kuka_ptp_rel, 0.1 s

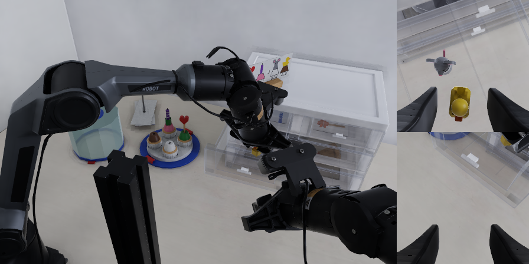R joints 35 51 -30 3 28 -4, 187 -116 208, 51 49 -71, 70 -72 0, 46. L joints -54 117 -100 15 56 -35, 357 -55 181, 41 -15 -90, -35 -94 0, 44. Camera -199 -140 657, 72 30 -62, 38 -93 0

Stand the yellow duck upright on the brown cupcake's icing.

R: GRIP(46.1)
L: GRIP(11.6)
